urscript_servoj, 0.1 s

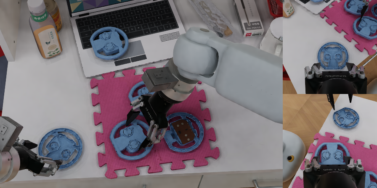R joints 1 70 -60 61 20 -11 -64, 508 22 38, -16 47 -87, 95 31 0, 69. L joints -31 -30 109 -102 -88 20 -3, 487 224 47, 38 -33 -87, -66 -75 0, 75. Camera 86 59 1007, 48 -6 -87, -13 -99 0
servoj([0.0233, 1.2257, -1.0495, 1.0649, 0.3447, -0.1957, -1.1138]) # right
rq_move(83) # right
servoj([-0.5374, -0.5241, 1.8994, -1.7766, -1.5376, 0.3427, -0.0479]) # left
rq_move(68) # left

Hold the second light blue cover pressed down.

servoj([0.0442, 1.2197, -1.0407, 1.0878, 0.3526, -0.2148, -1.1273]) # right
rq_move(84) # right
rq_move(67) # left
